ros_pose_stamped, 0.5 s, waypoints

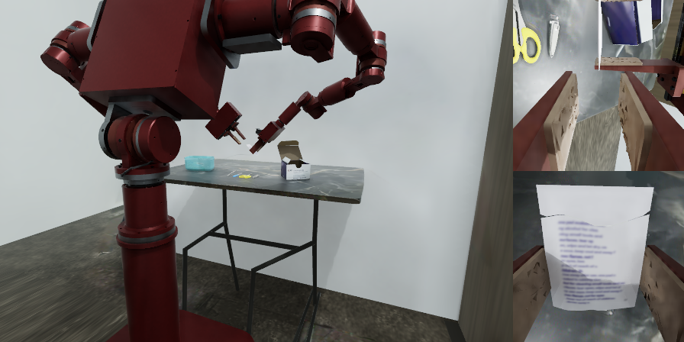R 428 -61 118, -9 69 -72, 99 12 -1, 45. L 394 -10 160, 9 -69 -71, 9 -71 70, 20. Camera -591 -509 232, 90 39 -18, 40 -92 0
right_pose: {position: {x: 0.4281, y: -0.0608, z: 0.1177}, orientation: {x: -0.615, y: -0.693, z: -0.247, w: 0.283}}
right_gripper: {position: 0.0451}
left_pose: {position: {x: 0.3936, y: -0.0096, z: 0.1604}, orientation: {x: 0.924, y: 0.058, z: 0.025, w: 0.378}}
left_gripper: {position: 0.0203}

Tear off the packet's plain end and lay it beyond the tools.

right_pose: {position: {x: 0.4268, y: -0.0589, z: 0.1196}, orientation: {x: -0.615, y: -0.693, z: -0.249, w: 0.282}}
right_gripper: {position: 0.0337}
left_pose: {position: {x: 0.3982, y: -0.0207, z: 0.1503}, orientation: {x: 0.921, y: 0.057, z: 0.020, w: 0.384}}
left_gripper: {position: 0.0204}
